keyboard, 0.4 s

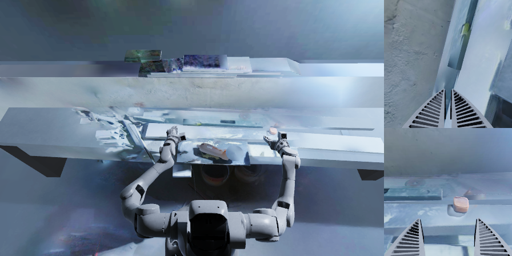R 533 1315 781, 5 65 76, 100 0 -6, 101. L -145 1326 878, 6 54 84, 21 82 -54, 10. Camera 1451, -2 83 55, 100 2 0

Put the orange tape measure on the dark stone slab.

R> d20 f12 w26 k2 x3 L> d6 f16 w33 e3 j6 x10
